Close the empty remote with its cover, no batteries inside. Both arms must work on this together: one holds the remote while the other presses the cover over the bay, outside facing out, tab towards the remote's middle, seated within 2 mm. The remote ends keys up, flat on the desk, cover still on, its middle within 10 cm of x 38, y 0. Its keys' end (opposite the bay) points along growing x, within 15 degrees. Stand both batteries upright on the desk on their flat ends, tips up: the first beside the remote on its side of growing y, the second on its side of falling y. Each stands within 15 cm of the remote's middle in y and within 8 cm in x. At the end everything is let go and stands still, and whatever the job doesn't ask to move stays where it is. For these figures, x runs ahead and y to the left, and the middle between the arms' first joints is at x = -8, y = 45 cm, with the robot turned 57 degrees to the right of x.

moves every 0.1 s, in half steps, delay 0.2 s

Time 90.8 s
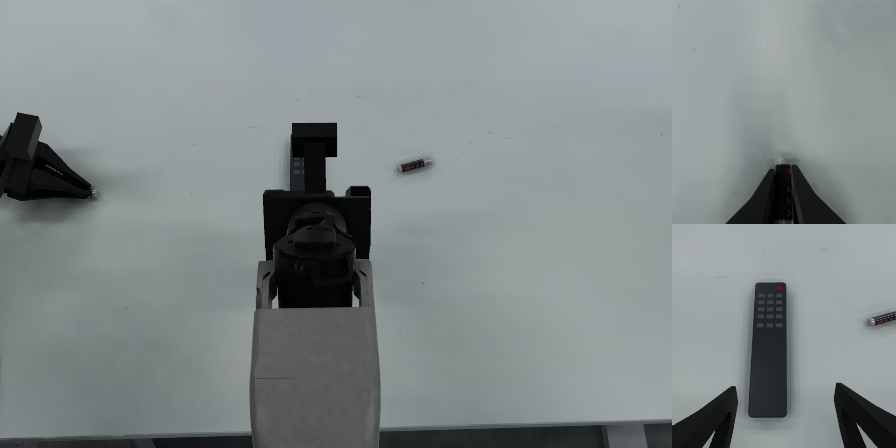C566 R502681334499573568600501501061e500630190 L428701350580559491489501401010e297604356

R531478449500500500505e526460450 L498500499500500500495
R539468437 L498500499500500500505
R547476454
R542478454
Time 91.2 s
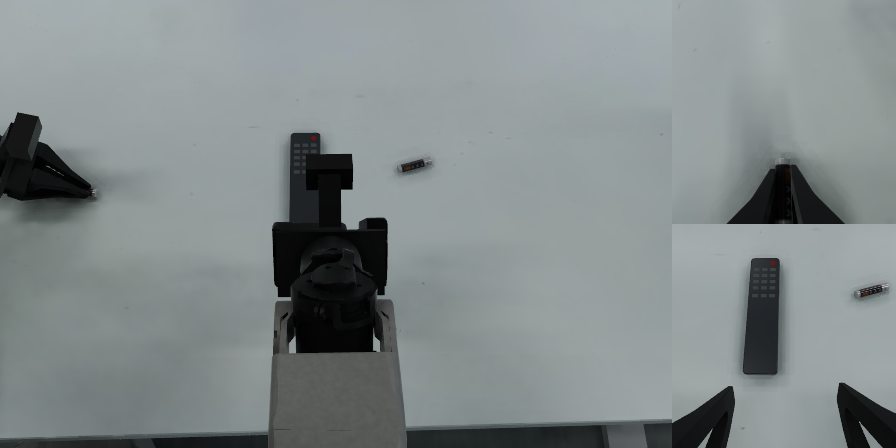C566 R506678324497574567600502502065e504624181 L428701350580559491489501401009e297604356

R530474450
R532470440
R536482452
R541480453e513462456
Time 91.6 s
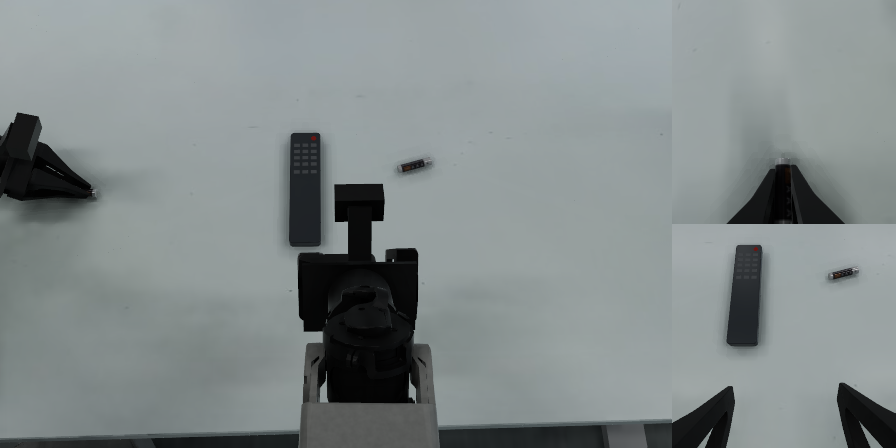C566 R511675315497574567600502502065e506619172 L428701350580559491489501401009e297604356

R536472449e511458450
R539466442
R541478453
R535482461501504496505
